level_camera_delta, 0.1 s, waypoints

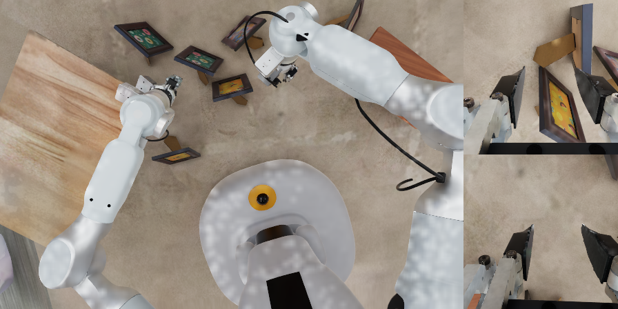R 142 931 60, 7 97 -25, -71 23 67, 45. L -185 917 28, 10 96 25, 48 -27 84, 46. Camera 1162, -1 98 -21, 100 1 0

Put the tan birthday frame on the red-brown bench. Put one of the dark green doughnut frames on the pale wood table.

R527497525506492494501 L500503508500498498501
